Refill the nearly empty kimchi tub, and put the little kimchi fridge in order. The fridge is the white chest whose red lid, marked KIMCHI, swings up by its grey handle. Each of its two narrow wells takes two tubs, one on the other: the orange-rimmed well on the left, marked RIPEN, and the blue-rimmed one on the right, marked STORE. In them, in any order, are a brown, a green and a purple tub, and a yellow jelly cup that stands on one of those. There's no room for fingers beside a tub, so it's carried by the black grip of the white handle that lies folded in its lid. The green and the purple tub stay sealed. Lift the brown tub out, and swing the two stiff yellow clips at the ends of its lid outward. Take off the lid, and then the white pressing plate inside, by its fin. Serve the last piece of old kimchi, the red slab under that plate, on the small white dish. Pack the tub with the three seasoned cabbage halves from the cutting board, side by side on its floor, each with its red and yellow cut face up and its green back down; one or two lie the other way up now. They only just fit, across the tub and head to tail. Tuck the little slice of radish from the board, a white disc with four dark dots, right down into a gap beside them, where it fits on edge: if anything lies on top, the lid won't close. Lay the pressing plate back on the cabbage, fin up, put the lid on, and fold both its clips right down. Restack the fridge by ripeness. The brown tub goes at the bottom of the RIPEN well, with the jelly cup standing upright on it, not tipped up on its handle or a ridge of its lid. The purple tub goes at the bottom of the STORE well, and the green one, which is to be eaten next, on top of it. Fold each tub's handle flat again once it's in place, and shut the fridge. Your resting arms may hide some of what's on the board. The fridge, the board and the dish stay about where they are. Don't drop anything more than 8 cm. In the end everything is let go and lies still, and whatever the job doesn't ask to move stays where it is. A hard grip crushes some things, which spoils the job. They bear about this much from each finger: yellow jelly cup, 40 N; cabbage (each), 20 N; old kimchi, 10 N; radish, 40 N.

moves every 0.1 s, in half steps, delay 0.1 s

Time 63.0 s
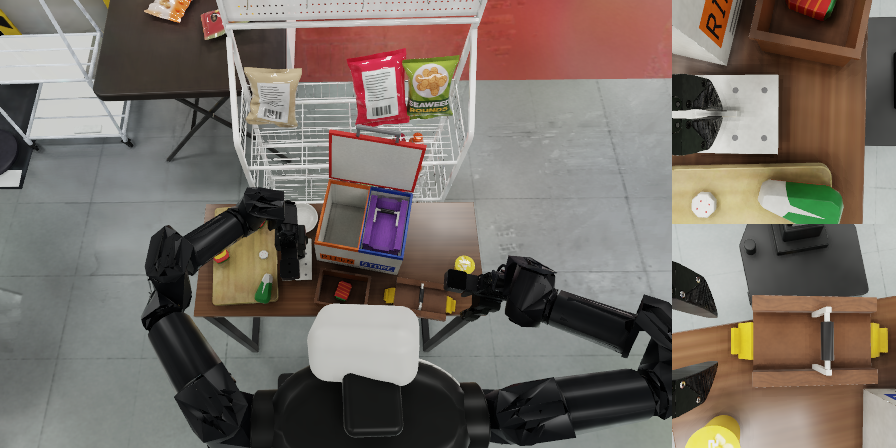C568 R582820318483598503516500599047e639708267 L468823353501600495400500497007e416721306

L502512502
L502512504
L502512504
L502508502
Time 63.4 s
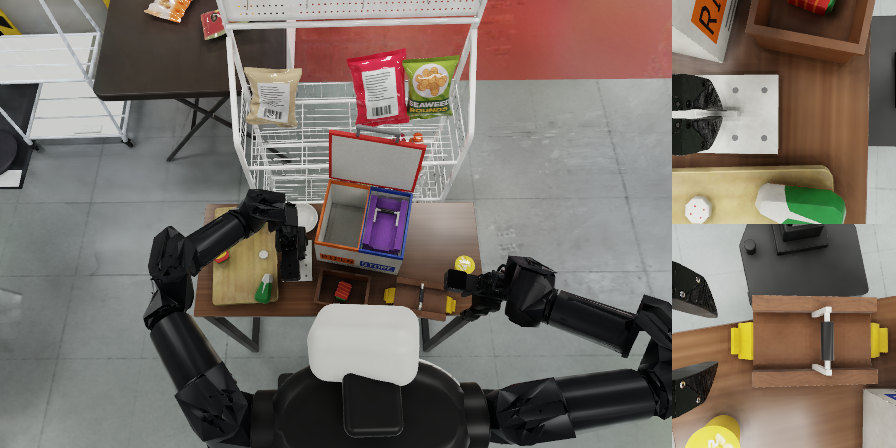C568 R582820318483598503516500599047e639708267 L468826353501600495400500497007e417722306

L504504500500502500520
L504502502500502500520
L502500502500502500516
L502498502502502500507
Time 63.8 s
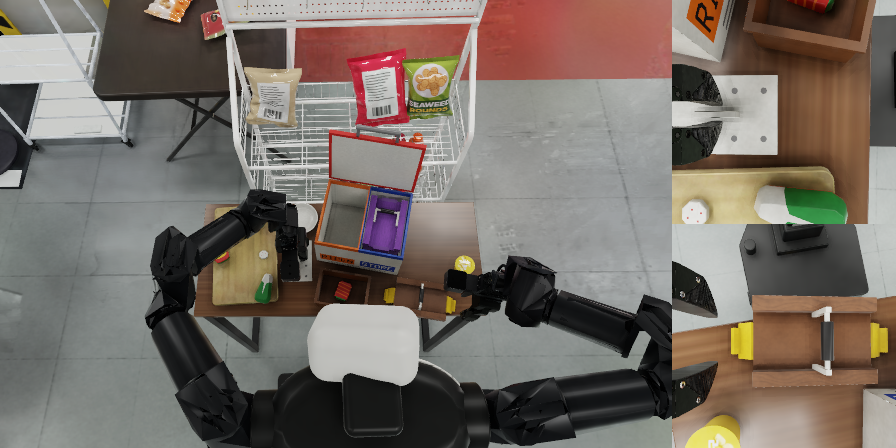C568 R582820318483598503516500599047e639708267 L468827353501600495400501497021e418723306

L502498504
L502498504
hold
hold
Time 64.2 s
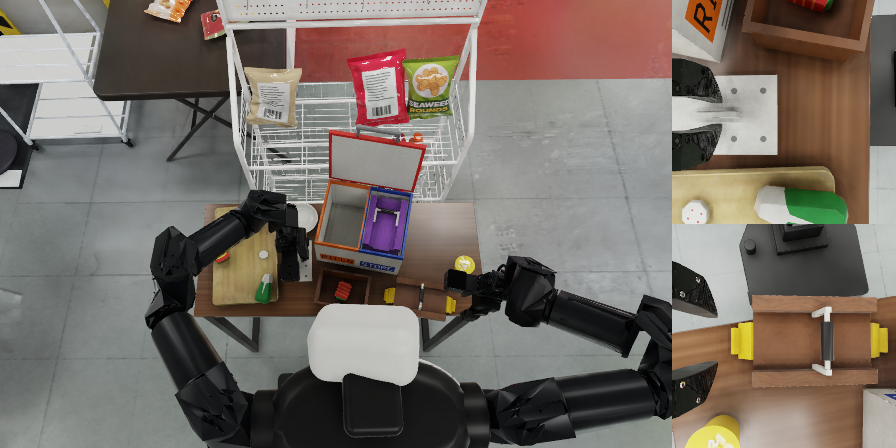C568 R582820318483598503516500599047e639708267 L468827353501600495400501498024e417723306

hold
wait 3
L500472496
L501444492
L504430468502510500511
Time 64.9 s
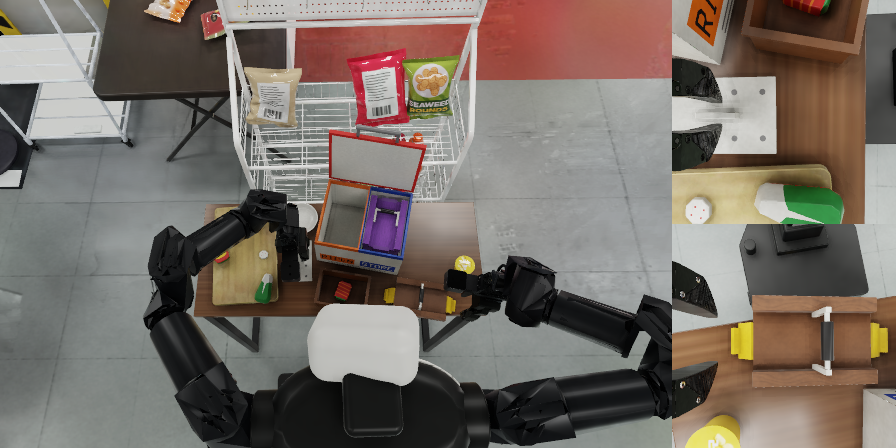C568 R582820318483598503516500599047e639708267 L468823352500600495400500499024e416722305

L507432442502518500511
L526454439502518498515
L538474448502516498510
L542486453502514498506
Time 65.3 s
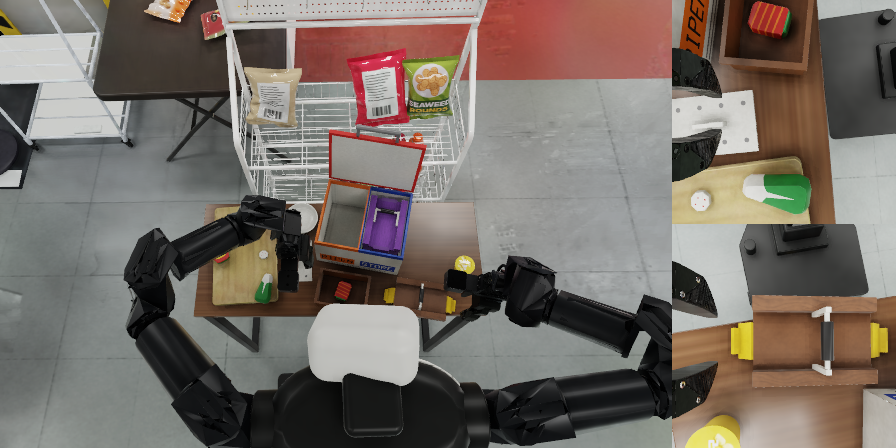C568 R582820318483598503516500599047e639708267 L472812342500600497400500510037e409717302

L545494457502512498507
L552500456502514500506
L553502458500514500500
L557506463500514500505
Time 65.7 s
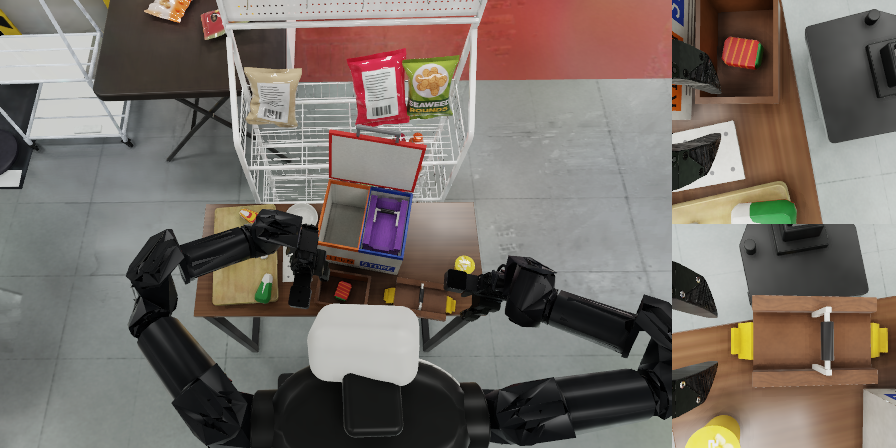C568 R582820318483598503516500599047e639708267 L482810334500600499402500520045e411718303

L560508469502514500500e535528514
L560508471500516500500e537528514
L556514487500512498500
L546516504500510498500
